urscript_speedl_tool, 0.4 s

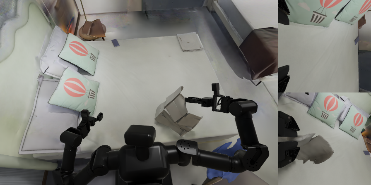R 334 919 482, -69 57 46, 73 53 43, 9. L -381 1115 471, 8 57 82, 100 -3 -8, 82. Camera 1394, -1 86 51, 100 2 0

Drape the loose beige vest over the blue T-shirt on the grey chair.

speedl(in_tool([-0.001, 0.003, -0.008, 0.00, 0.01, 0.02]), a=5) # right
rq_move(255) # right
speedl(in_tool([0.000, 0.000, 0.000, 0.00, 0.00, 0.00]), a=5) # left
rq_move(0) # left
